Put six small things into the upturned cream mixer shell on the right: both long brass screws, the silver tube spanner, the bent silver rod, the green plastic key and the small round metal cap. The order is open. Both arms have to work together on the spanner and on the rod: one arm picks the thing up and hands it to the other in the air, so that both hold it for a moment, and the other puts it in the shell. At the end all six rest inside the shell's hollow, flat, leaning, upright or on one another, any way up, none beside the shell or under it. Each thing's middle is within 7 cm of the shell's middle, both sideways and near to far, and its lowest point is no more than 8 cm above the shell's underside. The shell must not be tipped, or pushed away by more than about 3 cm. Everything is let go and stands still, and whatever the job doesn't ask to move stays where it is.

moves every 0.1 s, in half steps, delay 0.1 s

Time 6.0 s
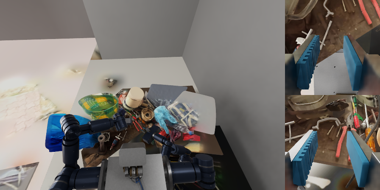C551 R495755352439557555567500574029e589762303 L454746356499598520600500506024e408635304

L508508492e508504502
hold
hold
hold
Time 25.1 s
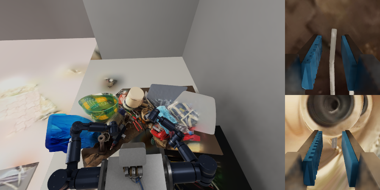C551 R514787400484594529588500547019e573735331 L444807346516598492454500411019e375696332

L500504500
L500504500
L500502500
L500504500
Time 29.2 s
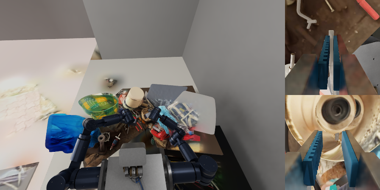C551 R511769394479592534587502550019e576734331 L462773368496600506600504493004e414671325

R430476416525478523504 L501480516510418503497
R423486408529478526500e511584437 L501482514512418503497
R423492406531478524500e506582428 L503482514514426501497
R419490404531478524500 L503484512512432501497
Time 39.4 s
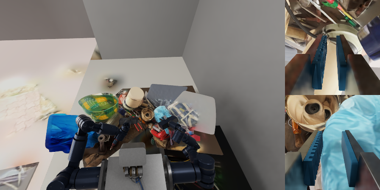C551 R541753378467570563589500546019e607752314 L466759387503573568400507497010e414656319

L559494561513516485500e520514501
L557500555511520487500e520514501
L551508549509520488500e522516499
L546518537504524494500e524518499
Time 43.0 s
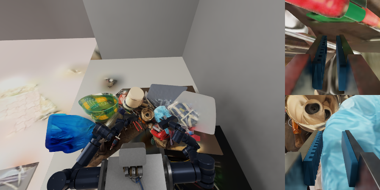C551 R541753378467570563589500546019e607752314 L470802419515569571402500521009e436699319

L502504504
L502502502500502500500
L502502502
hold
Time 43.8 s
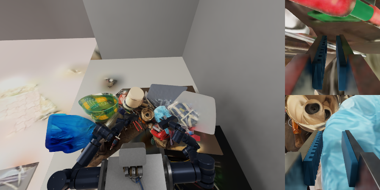C551 R541753378467570563589500546019e607752314 L471803420515569571402500522009e435701319

L502504502
hold
L498502500
L500504500
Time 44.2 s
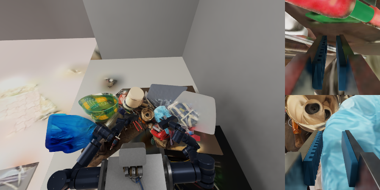C551 R541753378467570563589500546019e607752314 L471803420515569571402499522009e435702319

L500504500
L500504500
L500506500
L500504500
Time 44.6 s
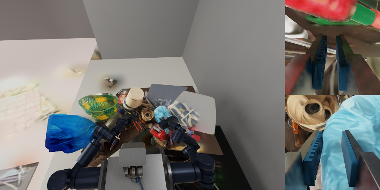C551 R541753378467570563589500546019e607752314 L471804420515569571402499522009e435703319

L498504500
L498504500
hold
L500504500
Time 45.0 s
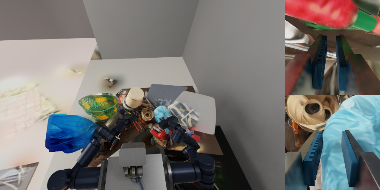C551 R541753378467570563589500546019e607752314 L471805420515569571402499522009e435704319

L500506500
hold
hold
L500500500500500500500
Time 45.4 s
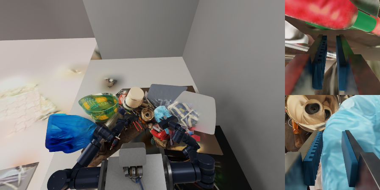C551 R541753378467570563589500546019e607752314 L471805420515568571402500522009e435704319

hold
hold
L498500498
L496500494
hold
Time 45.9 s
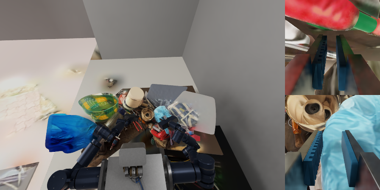C551 R541753378467570563589500546019e607752314 L471805419516569571402500522009e435703319

L500502500
hold
hold
hold
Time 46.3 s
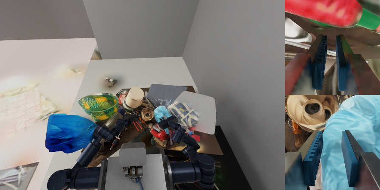C551 R541753378467570563589500546019e607752314 L471804419516568571402500522009e435703319

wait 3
L500502500498500500500
L502502502496500498500
L502502502
hold
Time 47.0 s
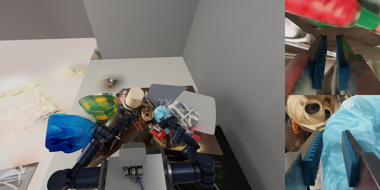C551 R541753378467570563589500546019e607752314 L471805420516569571402500522009e435703319

hold
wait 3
L500496502
L502488504502502502500
L502486502502502502491
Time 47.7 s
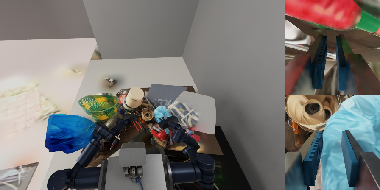C551 R541753378467570563589500546019e607752314 L471805420516569570402500522009e434703320

L500486500500500500491
L498488494
L499494488
L499498488
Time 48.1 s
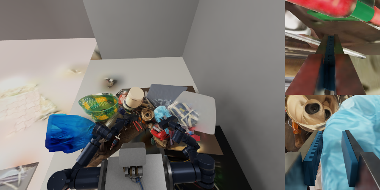C551 R541753378467570563589500546019e607752314 L470802418516569570402500522000e434700320

L499500488
L500502494
L500504502
L500504502
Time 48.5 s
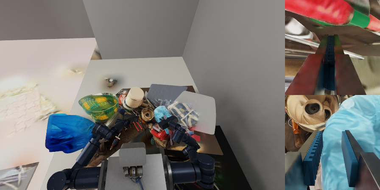C551 R541753378467570563589500546019e607752314 L471802417516569571403500522000e434698320

hold
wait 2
L500502498
L500504498502502500500
hold
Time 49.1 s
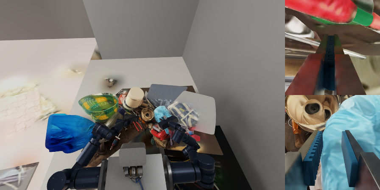C551 R541753378467570563589500546019e607752314 L471803417517569571403500523000e434699320

L500504498
hold
L500504500
L500506500
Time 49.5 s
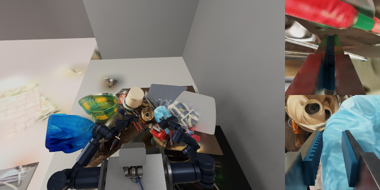C551 R541753378467570563589500546019e607752314 L471803417517569571403500523000e434699320

L500506500
L500504498
L500504498
L500504500
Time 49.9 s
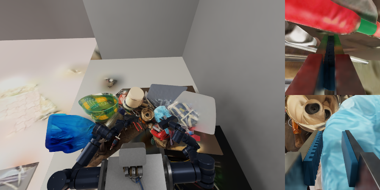C551 R541753378467570563589500546019e607752314 L471804417517568571403500524000e434700320

L498504500
L500500500
L500500500
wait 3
L500502502
L498502506
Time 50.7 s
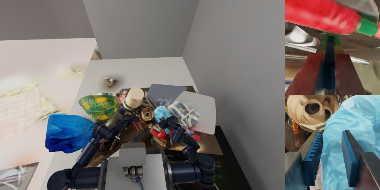C551 R541753378467570563589500546019e607752314 L472805417517568571403500524000e434701320

L495502510
L493502516
L493502520
L493502518
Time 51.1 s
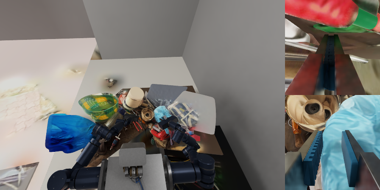C551 R541753378467570563589500546019e607752314 L471804421517568571403500524000e432703321

L493500518
L495502510
hold
L500494500
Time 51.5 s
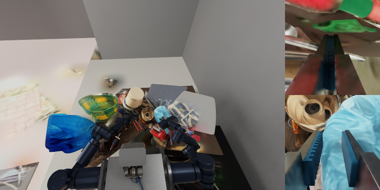C551 R541753378467570563589500546019e607752314 L470805423517568571403500524000e431705321

L500488500
L504488502
L508490504
L518494507
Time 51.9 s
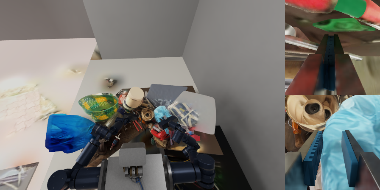C551 R541753378467570563589500546019e607752314 L469804423517569571403499524000e431704321

L524500509498502500500
L516502503
L504502500
hold
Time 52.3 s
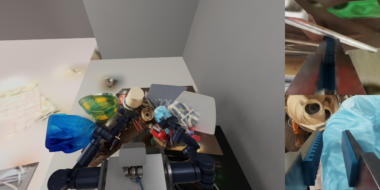C551 R541753378467570563589500546019e607752314 L473803424517569570403499525000e433707320

hold
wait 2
L500504500502498498500
L500508500
L500510500
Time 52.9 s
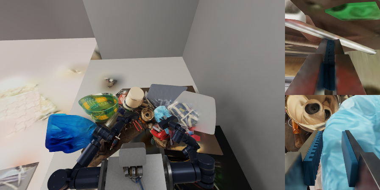C551 R541753378467570563589500546019e607752314 L473803425517569571403500524000e433708320

L500508500
L500506498
L500504498
L498502494
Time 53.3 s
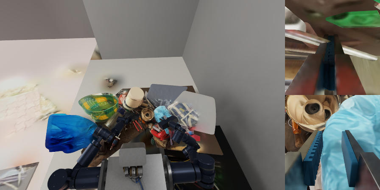C551 R541753378467570563589500546019e607752314 L473805424517568571403500524000e433709319

L497502488
L497500486
L497500484
L497498484
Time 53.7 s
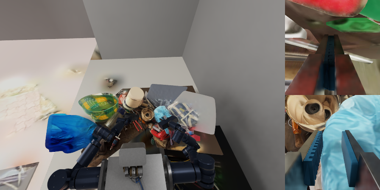C551 R541753378467570563589500546019e607752314 L472805422517568571403500524000e433706320

L497498486
L498498492
hold
L500494502
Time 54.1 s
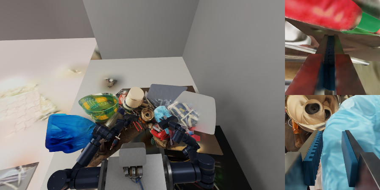C551 R541753378467570563589500546019e607752314 L471805419517568571403500523000e433703320

L500488504
L494488502500498500500
L488490497500494500500
L478496497500492500500
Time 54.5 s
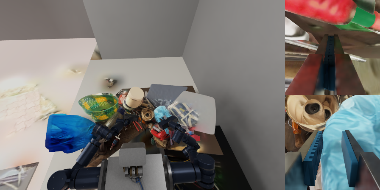C551 R541753378467570563589500546019e607752314 L470804419516569571402500522000e434701320

L472500499500492500500
L482500501
hold
hold
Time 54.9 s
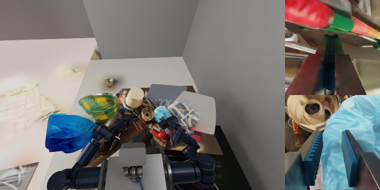C551 R541753378467570563589500546019e607752314 L467804418513569571402500518000e435700319

hold
L502502500500498502500
L502504502500494502500
L500508502
L502508500
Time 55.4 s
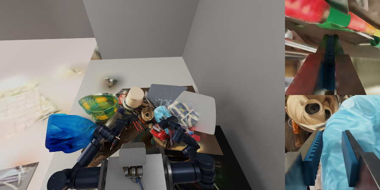C551 R541753378467570563589500546019e607752314 L466804419511569572401499516000e437701318

L500506500
L502506500
L506504502500502500500
L512502503500504500500
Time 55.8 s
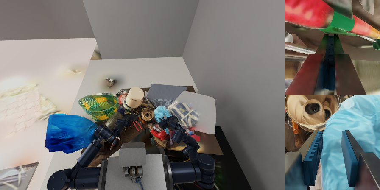C551 R541753378467570563589500546019e607752314 L467804420511568572401499516000e437703318

L516500505500510500500
L518502505500516500500
L516502505500516500500
L516502505498514500500
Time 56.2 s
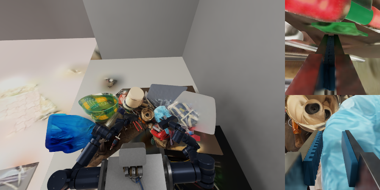C551 R541753378467570563589500546019e607752314 L471804421519568571404499527000e431703321

L508502502498506500500
hold
L502496498
L502490498
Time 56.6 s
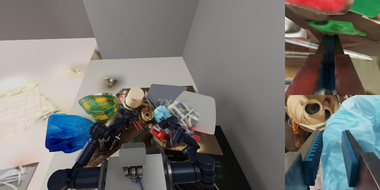C551 R541753378467570563589500546019e607752314 L471804421521569570404499529000e428703323

L496490500500496500500
L492492504500490500500
L490496505500486500533
L486500507500484500533
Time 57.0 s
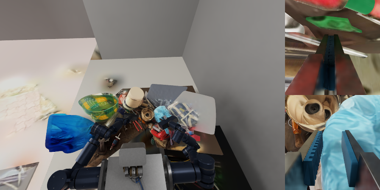C551 R541753378467570563589500546019e607752314 L470803422518569570403500525007e431702322

L492502504500490500519
hold
hold
hold
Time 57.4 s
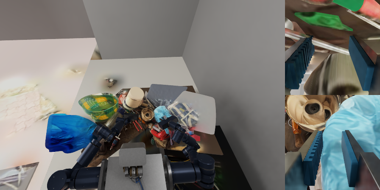C551 R541753378467570563589500546019e607752314 L468803423514569572402500519034e435704319

hold
hold
hold
hold
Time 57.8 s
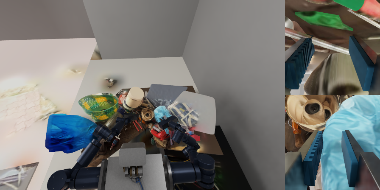C551 R541753378467570563589500546019e607752314 L468803423513569572402500519034e435705319

L502504506500500500505
L501508512500500502505
L500510506
L500510500
L500508500
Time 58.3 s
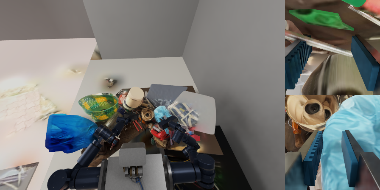C551 R541753378467570563589500546019e607752314 L469804424513569572402499519039e436708318

L500506500
L500504498
L500504498
hold
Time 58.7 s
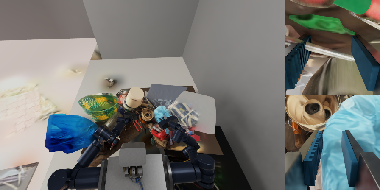C551 R541753378467570563589500546019e607752314 L469805424513569572402499519039e436709318

L500502500
hold
hold
hold
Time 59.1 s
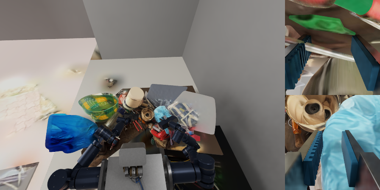C551 R541753378467570563589500546019e607752314 L469805424513568572402499519039e436709318

hold
L500502498498498498479
L500502498498498498479
L500500500500500500476
L502500500500500500481
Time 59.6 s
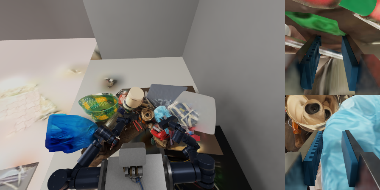C551 R541753378467570563589500546019e607752314 L469805424513569572402500518003e436709318

hold
hold
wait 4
L500496500500500500514
L500492500500502500508
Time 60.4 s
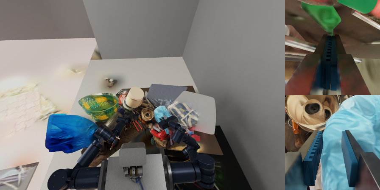C551 R541753378467570563589500546019e607752314 L469805424513569572402500518006e436709318

L500488502
L498488502
L500490492500500500518
L501492482500502500518
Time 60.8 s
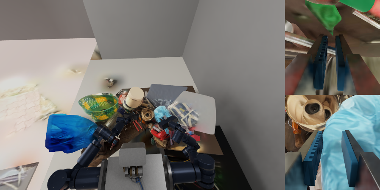C551 R541753378467570563589500546019e607752314 L469804423513570571402501518022e435705319

L501496478
L503500476
L501502488
L500506500
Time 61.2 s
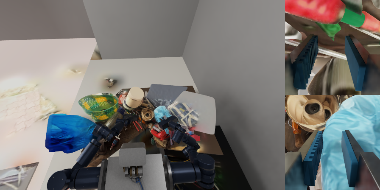C551 R541753378467570563589500546019e607752314 L469804419514569571402500519027e435701319

L500508500
L500506500
hold
L500502500
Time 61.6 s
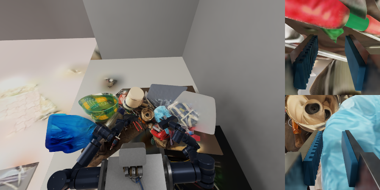C551 R541753378467570563589500546019e607752314 L469805419514569571402500519027e435702319

hold
L500502500
hold
hold
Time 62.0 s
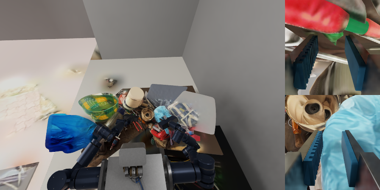C551 R541753378467570563589500546019e607752314 L469805419514569571402500520027e435702319

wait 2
L502498502502502500482
L502498502502504500482
L502498502500502500495
hold
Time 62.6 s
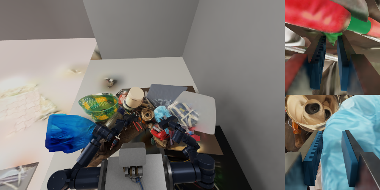C551 R541753378467570563589500546019e607752314 L469805419515569571402500521012e434702320

L500498504
L499496510
L501496510502500500505
L501498510
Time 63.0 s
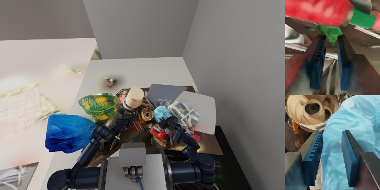C551 R541753378467570563589500546019e607752314 L469805420515569571402500521012e434703320

L500500506
hold
hold
hold
